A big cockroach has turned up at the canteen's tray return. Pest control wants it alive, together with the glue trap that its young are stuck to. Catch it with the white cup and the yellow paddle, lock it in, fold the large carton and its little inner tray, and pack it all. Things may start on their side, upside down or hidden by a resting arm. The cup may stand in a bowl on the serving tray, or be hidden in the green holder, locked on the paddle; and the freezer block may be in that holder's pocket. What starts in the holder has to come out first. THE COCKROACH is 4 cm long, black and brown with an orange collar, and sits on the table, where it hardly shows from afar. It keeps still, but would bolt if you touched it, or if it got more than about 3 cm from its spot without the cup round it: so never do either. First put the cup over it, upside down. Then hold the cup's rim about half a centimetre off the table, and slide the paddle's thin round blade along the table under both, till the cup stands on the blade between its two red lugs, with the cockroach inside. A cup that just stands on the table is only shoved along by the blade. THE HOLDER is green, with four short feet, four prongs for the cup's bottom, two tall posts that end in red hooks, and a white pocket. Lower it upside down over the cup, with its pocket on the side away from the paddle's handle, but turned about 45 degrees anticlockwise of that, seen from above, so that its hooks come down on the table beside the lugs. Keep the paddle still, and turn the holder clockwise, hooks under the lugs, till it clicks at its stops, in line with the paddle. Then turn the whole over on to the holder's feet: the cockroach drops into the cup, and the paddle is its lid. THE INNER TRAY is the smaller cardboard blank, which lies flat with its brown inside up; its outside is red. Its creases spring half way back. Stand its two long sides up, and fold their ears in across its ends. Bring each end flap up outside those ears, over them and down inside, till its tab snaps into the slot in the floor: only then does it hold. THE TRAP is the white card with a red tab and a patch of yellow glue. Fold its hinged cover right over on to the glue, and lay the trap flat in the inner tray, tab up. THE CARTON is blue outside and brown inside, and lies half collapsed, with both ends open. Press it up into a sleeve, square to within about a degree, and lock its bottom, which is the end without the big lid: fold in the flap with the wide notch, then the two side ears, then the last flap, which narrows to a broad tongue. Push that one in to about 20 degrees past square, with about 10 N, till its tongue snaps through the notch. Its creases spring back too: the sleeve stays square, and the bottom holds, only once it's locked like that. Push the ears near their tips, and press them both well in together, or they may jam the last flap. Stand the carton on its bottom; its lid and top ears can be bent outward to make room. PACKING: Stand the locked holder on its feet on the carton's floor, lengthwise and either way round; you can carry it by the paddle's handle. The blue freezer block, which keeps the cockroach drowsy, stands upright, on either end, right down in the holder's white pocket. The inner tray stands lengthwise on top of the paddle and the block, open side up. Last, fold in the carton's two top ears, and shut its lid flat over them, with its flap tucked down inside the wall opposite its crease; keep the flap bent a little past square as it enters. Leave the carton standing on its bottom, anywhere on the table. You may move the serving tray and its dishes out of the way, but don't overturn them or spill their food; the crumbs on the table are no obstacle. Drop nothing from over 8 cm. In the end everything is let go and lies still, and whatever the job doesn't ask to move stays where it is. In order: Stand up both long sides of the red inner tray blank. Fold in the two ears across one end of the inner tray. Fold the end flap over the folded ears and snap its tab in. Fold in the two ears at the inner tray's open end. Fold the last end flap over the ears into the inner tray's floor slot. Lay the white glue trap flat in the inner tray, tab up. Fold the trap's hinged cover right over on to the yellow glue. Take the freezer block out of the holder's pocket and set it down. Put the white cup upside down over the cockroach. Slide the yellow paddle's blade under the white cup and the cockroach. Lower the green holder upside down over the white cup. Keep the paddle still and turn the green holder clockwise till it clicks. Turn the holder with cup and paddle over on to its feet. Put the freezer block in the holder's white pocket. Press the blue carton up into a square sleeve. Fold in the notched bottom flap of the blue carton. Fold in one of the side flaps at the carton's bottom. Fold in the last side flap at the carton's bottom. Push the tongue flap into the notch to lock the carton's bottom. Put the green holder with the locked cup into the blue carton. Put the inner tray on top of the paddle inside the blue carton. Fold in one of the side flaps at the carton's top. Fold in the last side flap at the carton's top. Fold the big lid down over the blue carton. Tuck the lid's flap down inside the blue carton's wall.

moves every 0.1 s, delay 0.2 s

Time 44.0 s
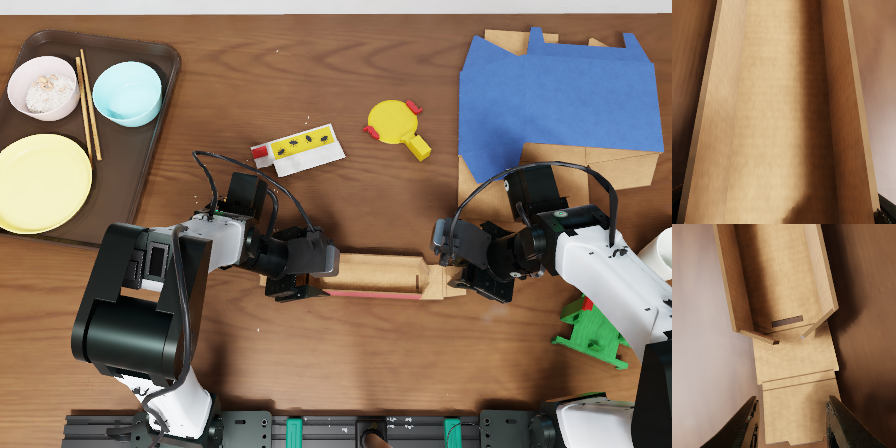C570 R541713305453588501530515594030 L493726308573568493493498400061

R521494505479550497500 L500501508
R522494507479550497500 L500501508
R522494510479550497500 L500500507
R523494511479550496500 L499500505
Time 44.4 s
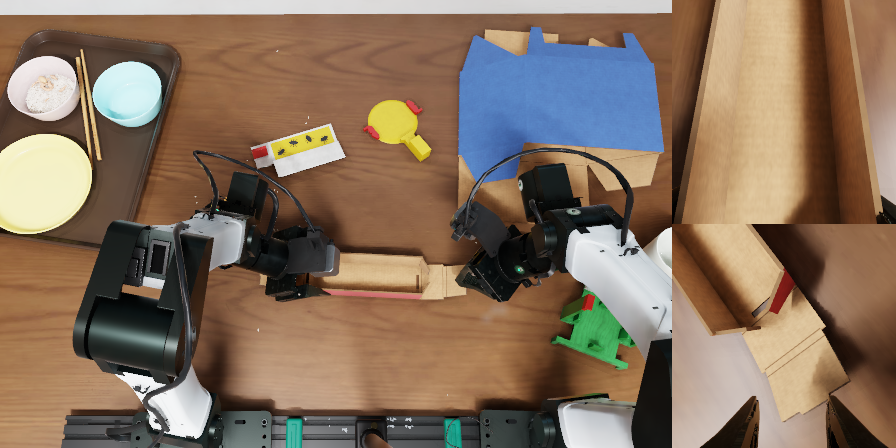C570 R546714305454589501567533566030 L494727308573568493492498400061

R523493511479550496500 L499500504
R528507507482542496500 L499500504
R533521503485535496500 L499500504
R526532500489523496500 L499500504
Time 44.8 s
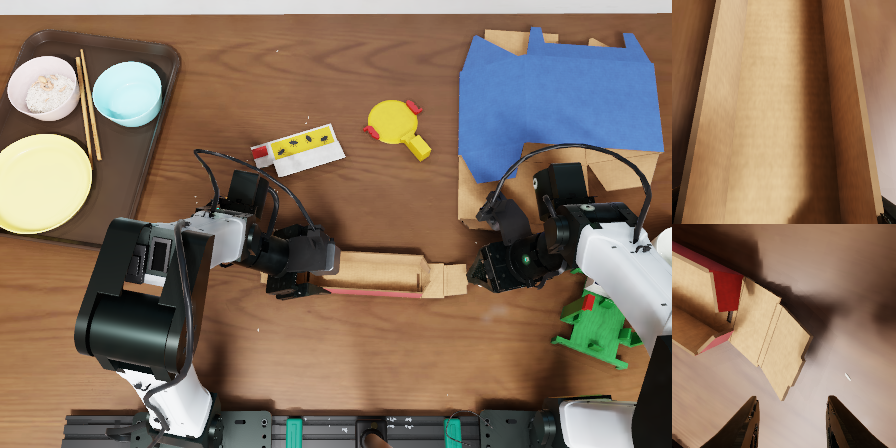C570 R551714305457590500588542521030 L494727309573568493492498400061

R517538497493513496500 L499500504
R501523499497506497500 L499500503
R490507500499503497500 L499500502
R485489507501503495500 L499499502
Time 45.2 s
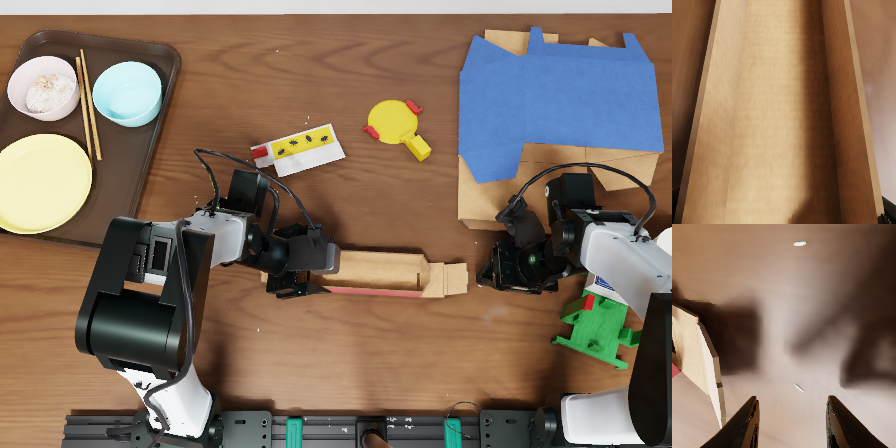C570 R556724305457590500590543498030 L494727309573568493492499400061

R484478510502503493500
R484472512504505499500
R481468517506505506500
R478477510503505513500
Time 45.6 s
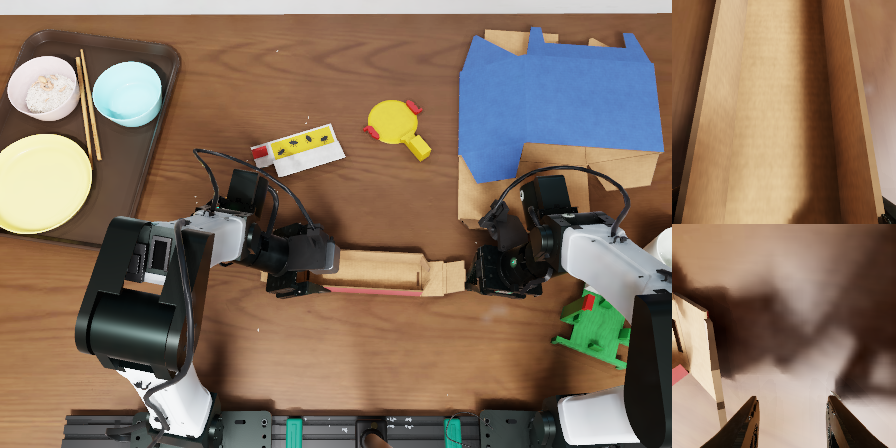C570 R550723304459591498591541499030 L494727310573568493492499400061

R472484504500504518500
R469490503500503522500
R467496501499502525500
R469500498497501522500
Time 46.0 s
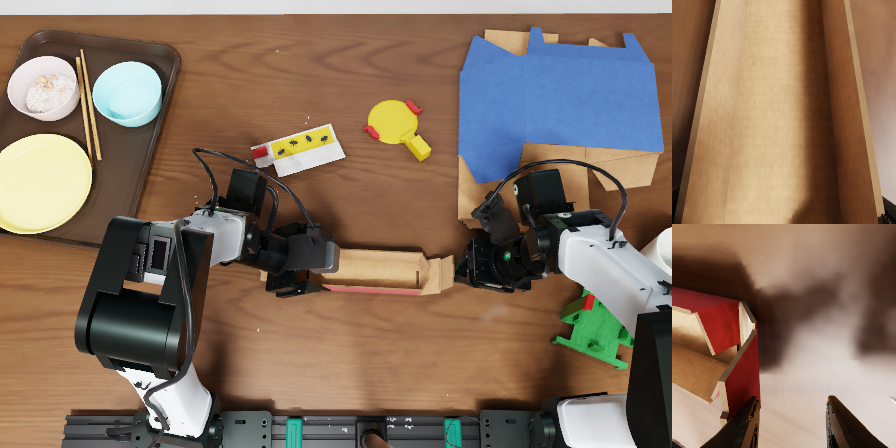C570 R543719306449586502586551497030 L494727310573568494492499400061

R471501495496500518500
R474498495496500513500
R477498495496500508500
R484497500498501497500
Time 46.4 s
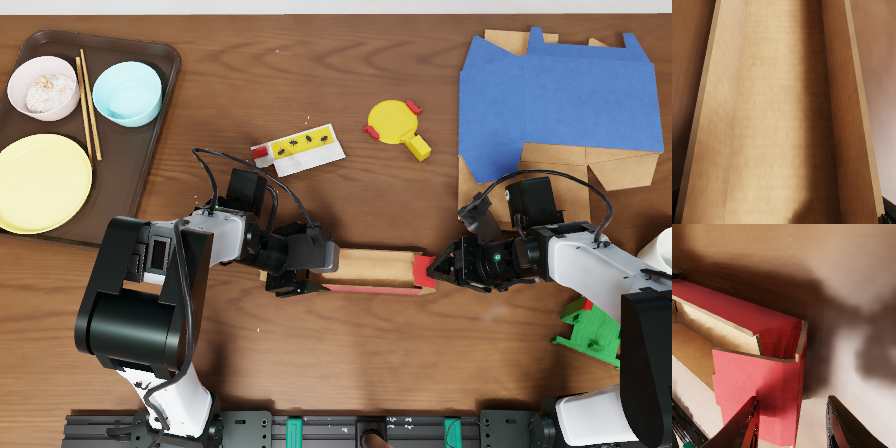C570 R534720307432574503574568499030 L494727310573568494492499400061

R491495506500503486500
R496495510501504480500
R500493515503505476500
R501495516504505475500
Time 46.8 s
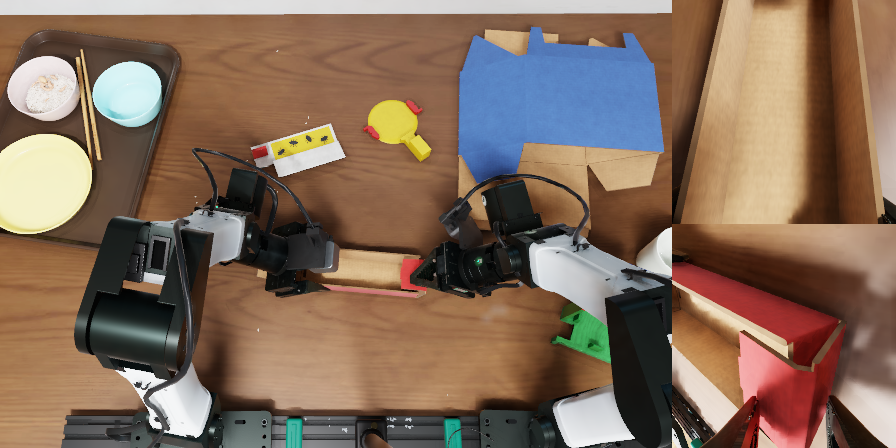C570 R528721304435576498576565498030 L493727310573568494492499400061

R502498515503505474500
R503498516504505474500
R503499517504505474500
R503500516504505473500
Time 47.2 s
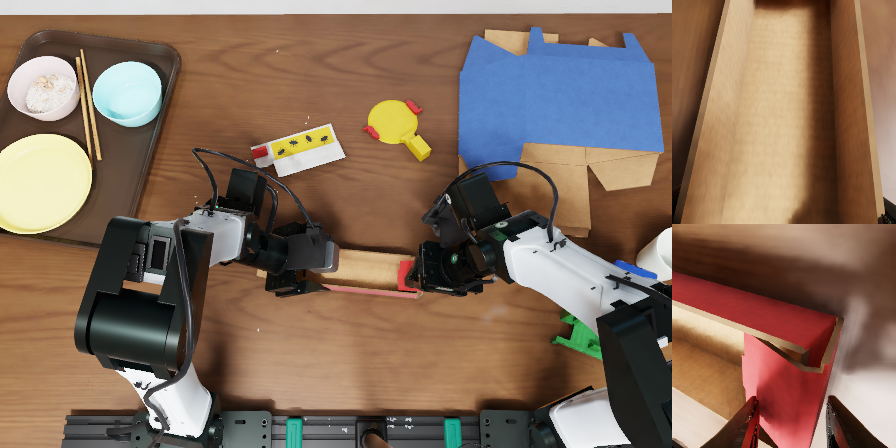C570 R527721304455589496589545498030 L493727310573568494492499400061

R504500515504505473500
R505500513504505479500
R505501511504505485500
R505499511504505490500
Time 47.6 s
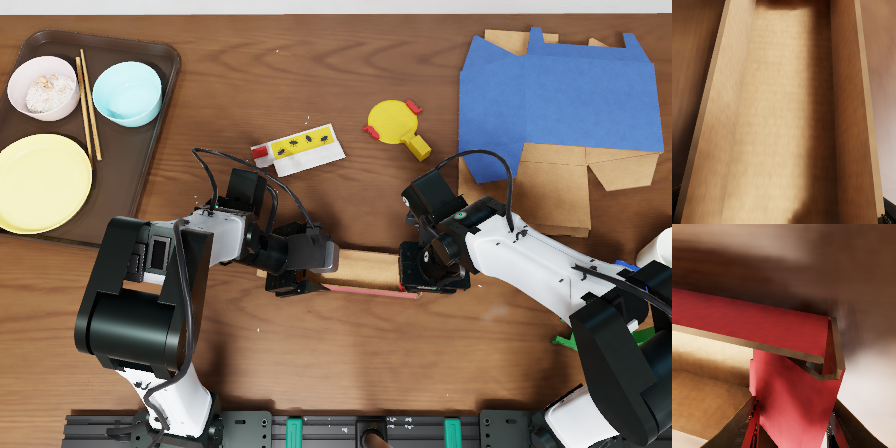C570 R526723304480598494598520499030 L493727310573568494492499400061

R504496512505504493500
R504495512505504495500
R504495511504503496500
R504495511504503496500
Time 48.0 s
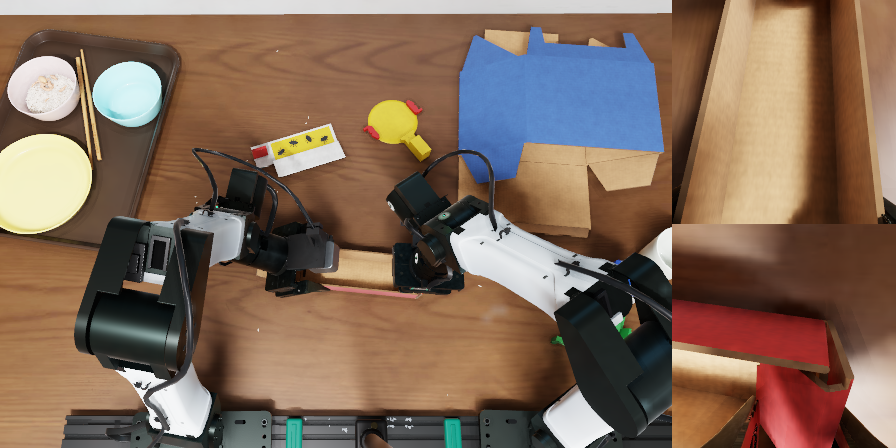C570 R526724304486599494599514498030 L493727310573568494492499400061

R504495511504503496500
R504495511504503496500
R504495512504503496500
R504495511504502496500
R504495511504502496500
R504494512504502496500
R504495512504502496500
R504495512504502496500
R504495511504502496500
R504495511504502496500
R504495511504502496500
R504495511504502496500
R504495511504502496500
R503496510504502497500
R502497507503502498500
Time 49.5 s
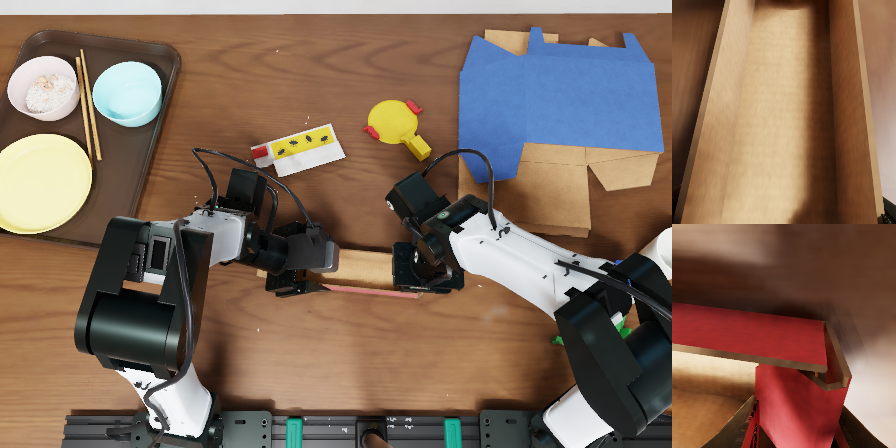C570 R527723305488599496599512497030 L494727310573568494492499400061

R502498504
R501498503
R501499503
R501498503
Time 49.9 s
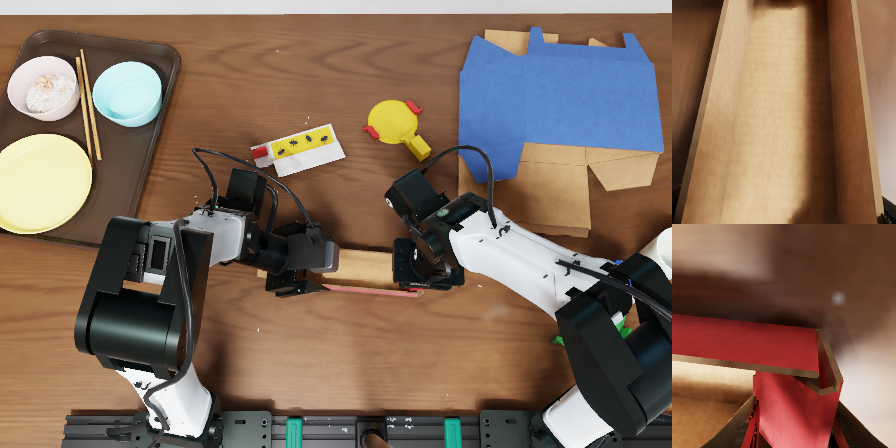C570 R527723306489599497599511496030 L494727310573568494492499400061

R501499503
R508499504501501494471
R514499505501501489471
R512499506501501490491
R508499505501500494493
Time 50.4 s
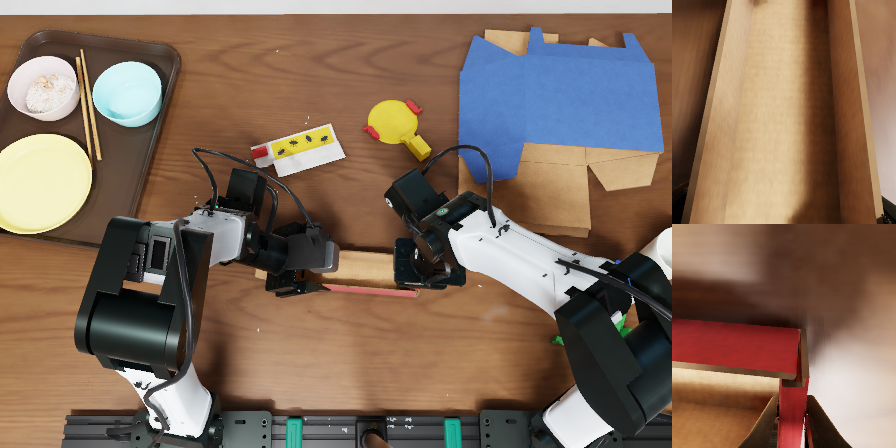C570 R529723306493600497600506495010 L494727310573568494492499400061

R504499504502500497493
R502499503502500498493
R501499503
R501499503
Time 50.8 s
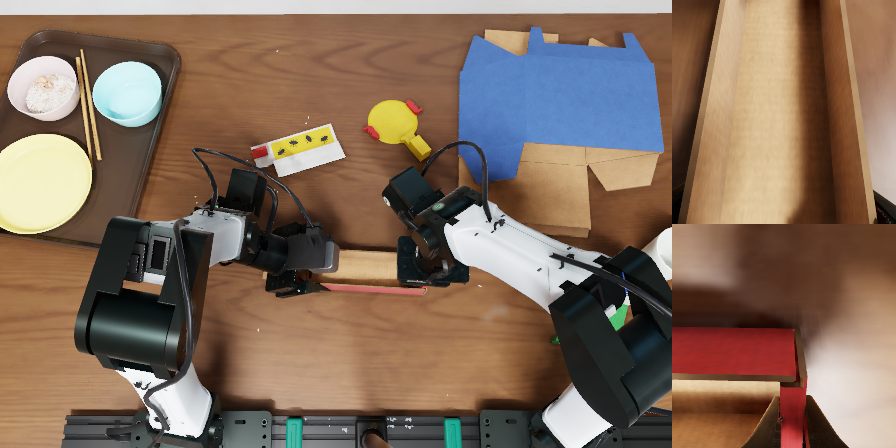C570 R531723307500600498600500495009 L494727310574567493492499400061

R501499502
R500499502
R500499502
R500499502
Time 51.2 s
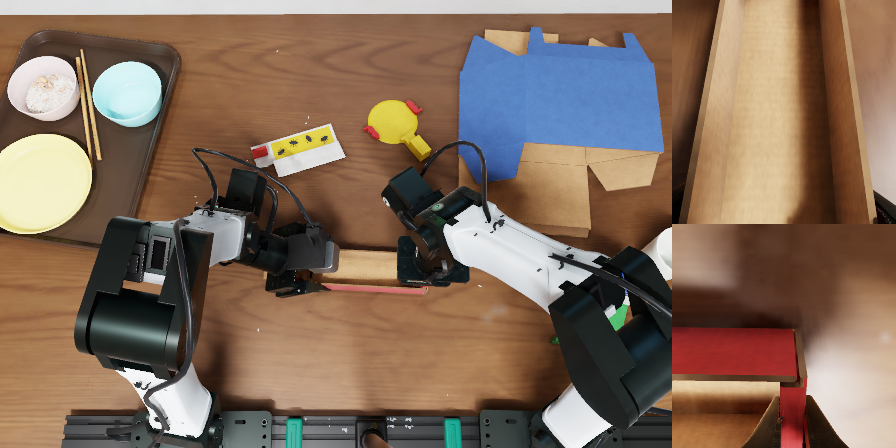C570 R532723307501600498600499495009 L494727310573568494492499400061

R500499502
R500499502
R500499502
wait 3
L500501499500500500515
L500501499500500500515
L500500499500500500508
hold
